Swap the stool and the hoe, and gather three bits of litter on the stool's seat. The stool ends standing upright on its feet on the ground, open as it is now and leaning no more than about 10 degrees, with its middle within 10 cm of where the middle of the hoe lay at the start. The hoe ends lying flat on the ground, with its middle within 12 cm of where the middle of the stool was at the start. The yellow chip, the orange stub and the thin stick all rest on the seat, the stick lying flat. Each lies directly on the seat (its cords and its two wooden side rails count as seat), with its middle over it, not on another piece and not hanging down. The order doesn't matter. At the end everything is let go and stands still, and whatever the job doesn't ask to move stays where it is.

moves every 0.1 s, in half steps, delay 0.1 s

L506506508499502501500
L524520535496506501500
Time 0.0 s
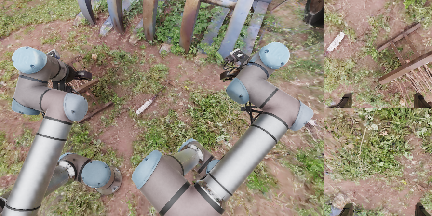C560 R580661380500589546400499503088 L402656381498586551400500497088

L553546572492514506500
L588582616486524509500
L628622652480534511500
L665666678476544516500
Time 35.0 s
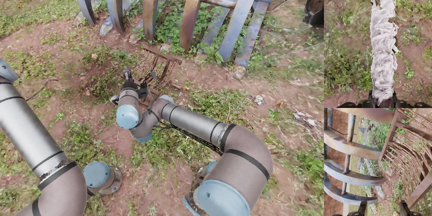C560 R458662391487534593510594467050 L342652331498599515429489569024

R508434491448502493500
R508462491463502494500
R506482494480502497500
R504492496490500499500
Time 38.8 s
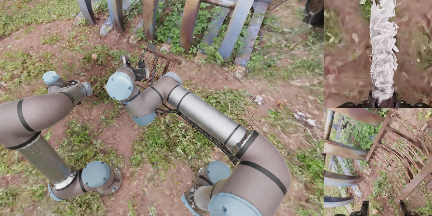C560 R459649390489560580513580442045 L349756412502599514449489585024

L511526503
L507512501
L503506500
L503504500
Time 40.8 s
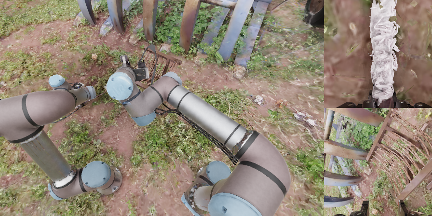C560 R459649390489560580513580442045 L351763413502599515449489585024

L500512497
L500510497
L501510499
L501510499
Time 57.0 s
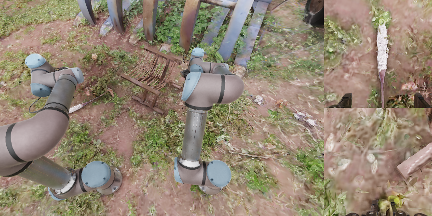C560 R544766448491599487459508591019 L353719406502599514449489585088

R541346515506466503490
R545328517507464504490
R535362513506470503490
R538356513504470504490
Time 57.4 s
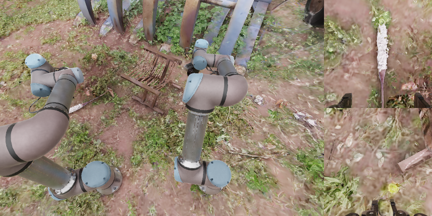C560 R548750450491599488448506585019 L353719406502599514449489585088

R538352513506468503490
R538336513506464503490
R537320511507460504490
R528358508506468503490
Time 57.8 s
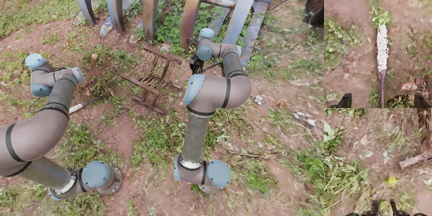C560 R552733452491599488437503578019 L353719406502599514449489585088

R510354501506466503490
R492350497503464503490
R462344487503460503490
R436338479501454501490
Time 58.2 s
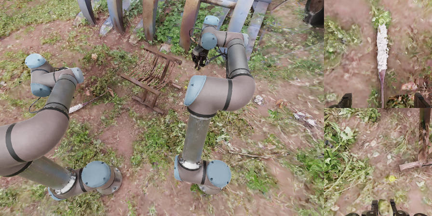C560 R554715452491599489426501567019 L353719406502599514449489585088

R441374480503464500490
R422382473503464500490
R407388469501464499490
R388384465501462499490
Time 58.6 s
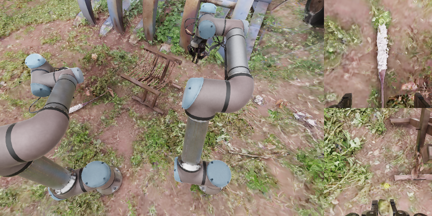C560 R546699450492599488416500554019 L353719406502599514449489585088

R374378459500458500490
R401404466500468500490
R397402465500466500490
R394400465500466500490
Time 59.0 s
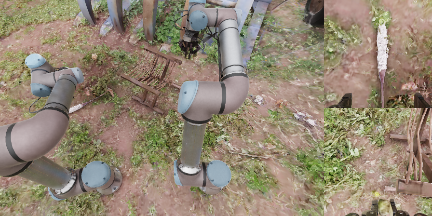C560 R533686446494599487409500540019 L353719406502599514449489585088

R392402466500466500490
R395406466500466500490
R421430475500474500490
R448452482500482500490
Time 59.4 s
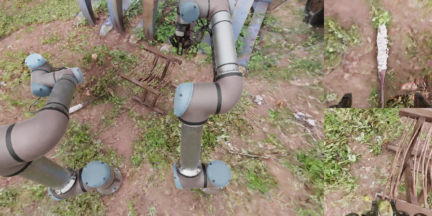C560 R522676442496599486404500529019 L353719406502599514449489585088

R472472489500490500490
R487486496
R494494497
hold
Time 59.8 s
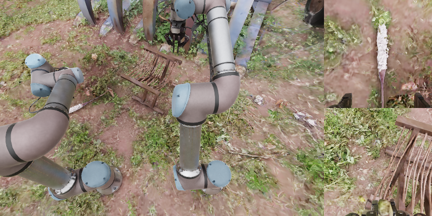C560 R515670440497599486402500522019 L353719406502599514449489585088

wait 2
R497500500501496499490
R489508500503486500490
R473518499504470499490
R455530497506452497490
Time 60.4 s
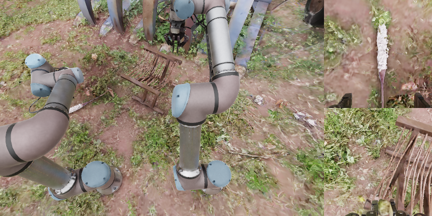C560 R515671440497599486402500520019 L353719406502599514449489585088

R436540493508432497490
R421550489510416496490
R408558485510404493490
R400564479510394493490
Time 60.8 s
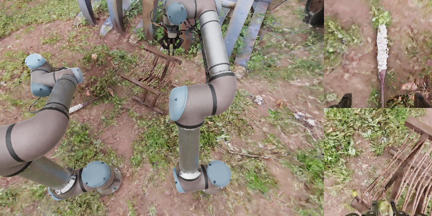C560 R508676440502599489400501494019 L353719406502599514449489585088

R394568474510388490490
R394568468508388489490
R397566465506390489490
R405562462506398489490
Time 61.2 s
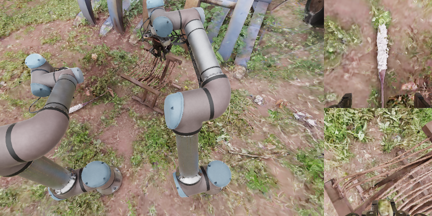C560 R495684437509599495413506451019 L353719406502599514449489585088

R416554465504410490490
R431544468504424490490
R449530475503444492490
R469518483501464496490
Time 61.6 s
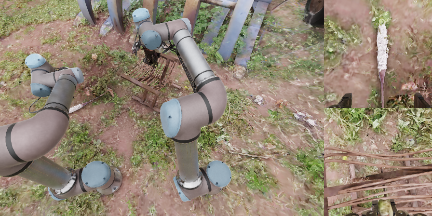C560 R485691433514599501439510422019 L353719406502599514449489585088

R482508490500480497490
R491502494501490499490
R497500497
R499498499
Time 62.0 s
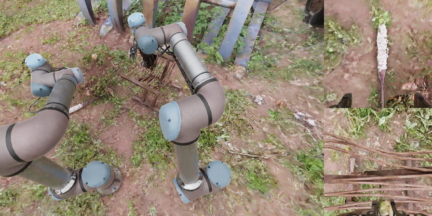C560 R482693432515599503448511415019 L353719406502599514449489585088

hold
hold
R500496500
R500496500
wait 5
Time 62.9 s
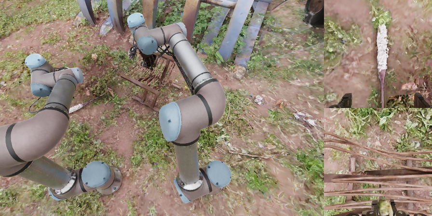C560 R482693432516599504449512415019 L353719406502599514449489585088

R500522500
R500566500
R501590499
R501580499
R501558499
R501534499
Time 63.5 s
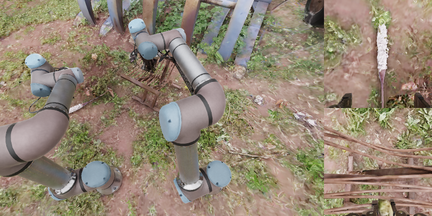C560 R482700432516599504449512415019 L353719406502599514449489585088

R501518499
R500510500
R500506500
hold
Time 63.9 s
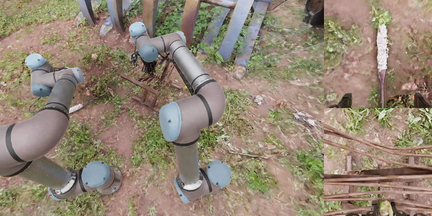C560 R482704432516599504449512415019 L353719406502599514449489585088

hold
hold
R500500500499498499516
R500498500499498499516
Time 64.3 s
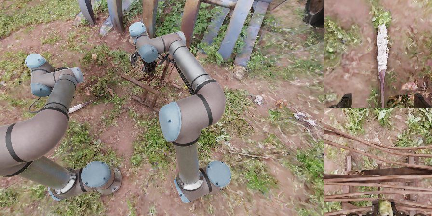C560 R482704432516599504449512415019 L353719406502599514449489585088

R500498500499498499516
R500496500500498500516
R500496500500500500514
R500494500
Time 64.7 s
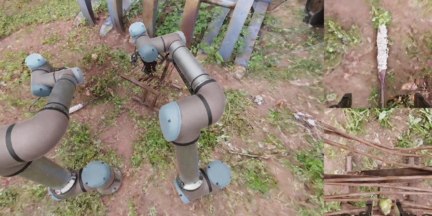C560 R482704431516599504449512415034 L353719406502599514449489585088

R500474500
R500454500
R504416501
R507386501
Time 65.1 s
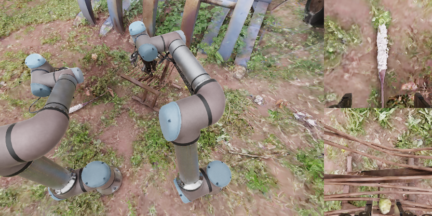C560 R482702431516599504449511414034 L353719406502599514449489585088

R513360501501500501508
R517342500501500501508
R518346499501500501511
R520356497500500500511
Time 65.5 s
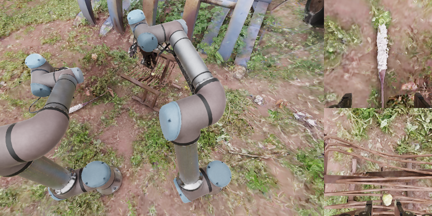C560 R483687432516599504449511414037 L353719406502599514449489585088

R514394497500500500506
R510434499
R506464500
R504482501
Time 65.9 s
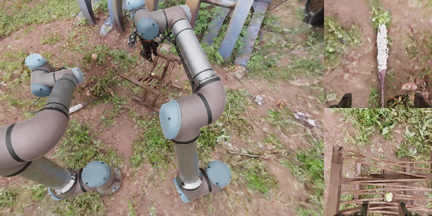C560 R485673431516599504450512414045 L353719406502599514449489585088

R503490500
R503494500
R503496500
hold
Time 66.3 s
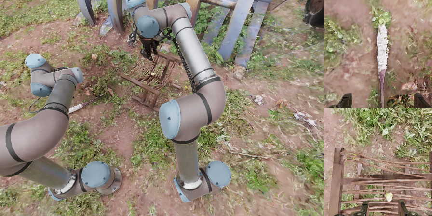C560 R485672431516599504450511414045 L353719406502599514449489585088

hold
R511500508500502500500
R535506530501510501500
R578516561500522503500
R630530596501536504500
R694544628500552506500
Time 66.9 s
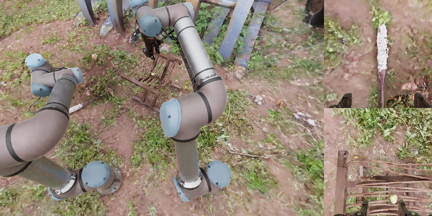C560 R488672433516599504448512416045 L353719406502599514449489585088

R667538607501544504500
R717548622503554506500
R772558629501566507500
R729548604503554506500
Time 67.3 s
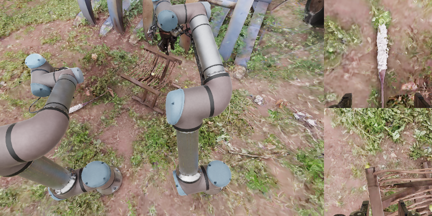C560 R511677449514599501430511429045 L353719406502599514449489585088

R793560608501566507500
R721546576501550504500
R792558575503564506500
R726546553501550504500
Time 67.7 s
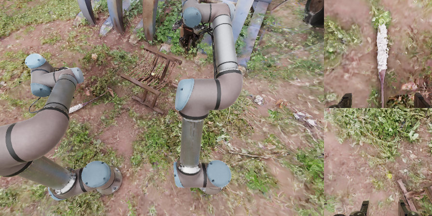C560 R543683461512599498415509449045 L353719406502599514449489585088

R807560548503564506500
R739548532503550506500
R821562517504566507500
R749550508504550504500
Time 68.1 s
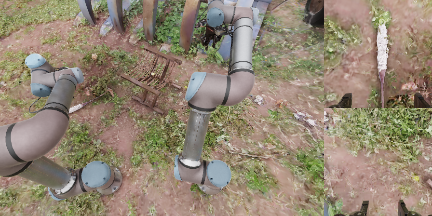C560 R575690467509600497405508470045 L353719406502599514449489585088

R827564486504566504500
R753550484504550504500
R824564455504564504500
R749550459504550504500
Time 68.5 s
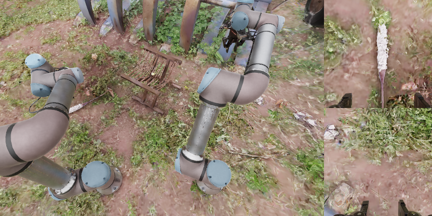C560 R610696467506600497400506494045 L353719406502599514449489585088

R811562425504564504500
R737548437504548504500
R791560400504560504500
R720546420503546503500
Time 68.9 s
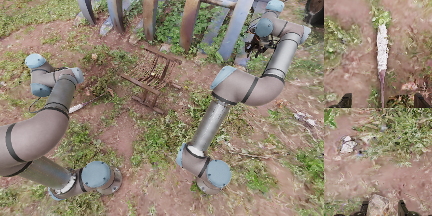C560 R643703460504600497402504518045 L353719406502599514449489585088

R763558386504556504500
R698544409503542503500
R730552379504550504500
R671540405503536503500
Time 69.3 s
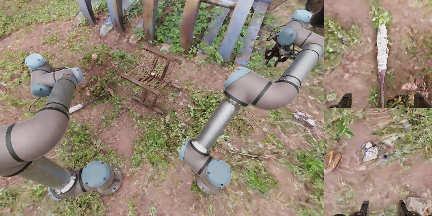C560 R672709448502600498408503538045 L353719406502599514449489585088

R692546381503542503500
R692546369503544503500
R681546369504542501500
R647538389504534501500
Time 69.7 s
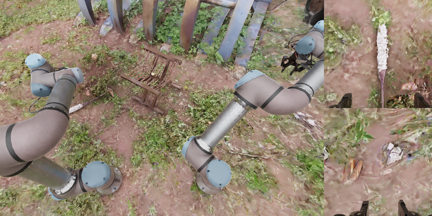C560 R692713436501600499414501552045 L353719406502599514449489585088

R599526423503524500500
R559518455501514501500
R530512476501508501500
R513508490
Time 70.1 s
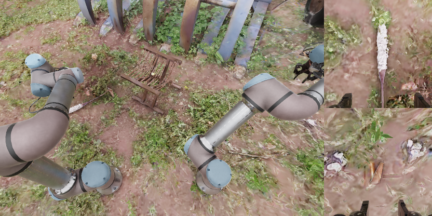C560 R710717424500600500422500563045 L353719406502599514449489585088

R506504497
R503504500
hold
hold
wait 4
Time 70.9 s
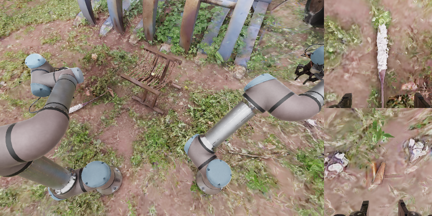C560 R711718423500600501423499564045 L353719406502599514449489585088

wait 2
R501526499497506500500
R506596497494520500500
R504686490492540500500
R493764479490556499500
R490726482492548500500
R477734472493550499500
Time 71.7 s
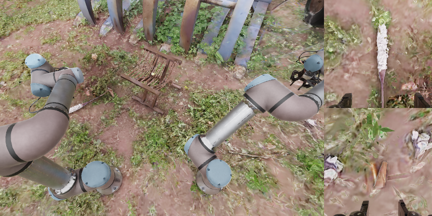C560 R712736422500600498433501574045 L353719406502599514449489585088

R474692472493540499500
R477640477494530500500
R483590483497518500500
R487550490497510500500
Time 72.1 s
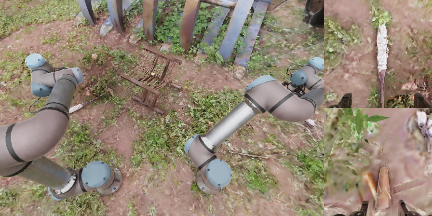C560 R710758419500600496446504584045 L353719406502599514449489585088

R491524494
R494512497
R496506499
R497504500
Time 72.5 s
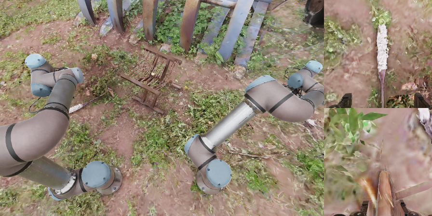C560 R709764418500600495450504586045 L353719406502599514449489585088

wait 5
R497500500
R496502499
R496504499
R496504499
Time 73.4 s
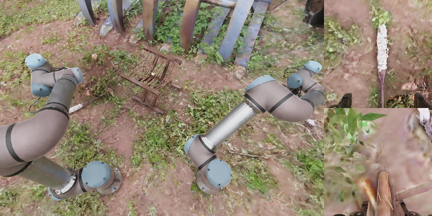C560 R708764418500600494450505586045 L353719406502599514449489585088

R496504499
R496502499
R496502499
R496500499
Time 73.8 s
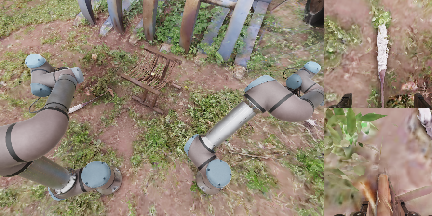C560 R708766418499600494450505586045 L353719406502599514449489585088

R496500499
R497498497
R497498497
hold
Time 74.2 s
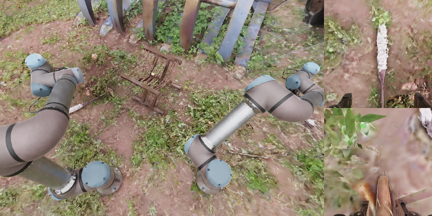C560 R707767417499600494450505586045 L353719406502599514449489585088

R499498499
hold
R501498501
R501498501
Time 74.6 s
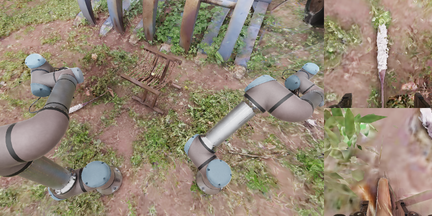C560 R707767417499600494450505586045 L353719406502599514449489585088

R501500501
hold
R501502501
R500504500
R500504500
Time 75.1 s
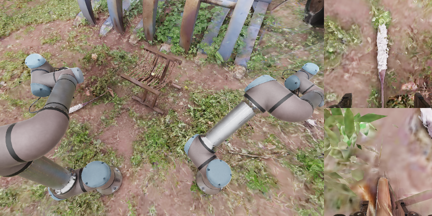C560 R707767417500600494450505586045 L353719406502599514449489585088

R500506500
R500506500
R500506500
R500506500
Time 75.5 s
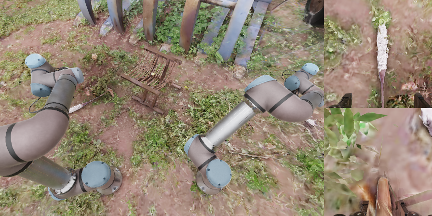C560 R707768417500600494450505586045 L353719406502599514449489585088

R500508500
R500508500
R500508500
R500506500
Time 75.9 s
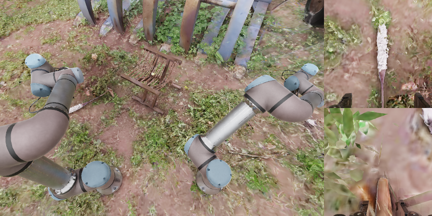C560 R707769417500600494450505586045 L353719406502599514449489585088

R500506500
R500506500
R500508500
R500508500
R500500500
hold
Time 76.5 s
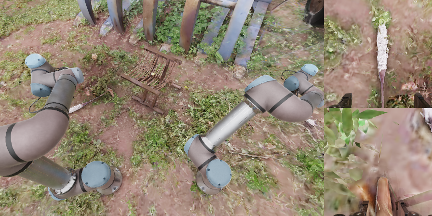C560 R707769417500600495450505586045 L353719406502599514449489585088

R500498500
R500496500
R500494500
R500494500
R501492501
R501490501
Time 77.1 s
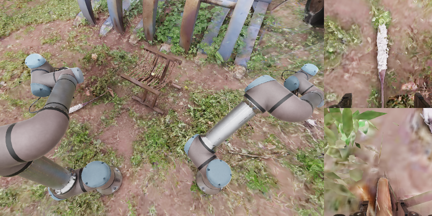C560 R707769417500600494450505586045 L353719406502599514449489585088

R501490501501500499460
R501492501501500499460
R501492501501500499460
R501492501
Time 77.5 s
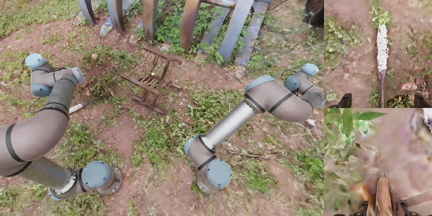C560 R707769417499600494450505586045 L353719406502599514449489585088

R503492500501500499465
R503494500500500500475
R503494500500500500475
R503494500500500500475
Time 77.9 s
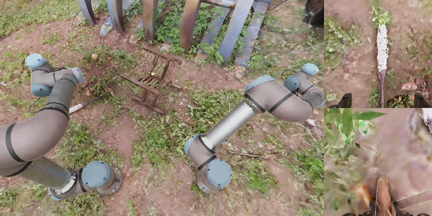C560 R707769417500600495450505586026 L353719406502599514449489585088

R503494500
R503496500
R503496500
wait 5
R499474499
R497450500
R489406500501492499490
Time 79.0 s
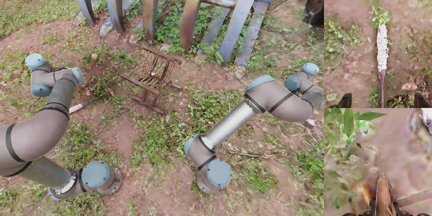C560 R707767417500600495450505586025 L353719406502599514449489585088

R480372500503484500490
R467346502503470500490
R456330504504460501490
R448322507506450500490
